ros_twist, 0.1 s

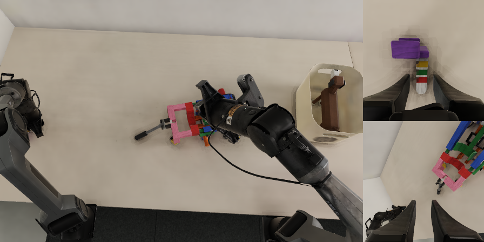R 261 -38 306, 47 47 -75, -52 -54 -66, 19. L 293 527 18, -14 20 -97, 80 60 1, 32. Camera -3 0 878, 37 2 -93, 6 -100 0

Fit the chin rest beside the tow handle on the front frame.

right_twist: {linear: {x: 0.000, y: 0.000, z: 0.000}, angular: {x: 0.00, y: 0.00, z: 0.00}}
right_gripper: {position: 0.018}
left_twist: {linear: {x: 0.002, y: 0.000, z: 0.004}, angular: {x: 0.00, y: 0.00, z: 0.00}}
left_gripper: {position: 0.029}
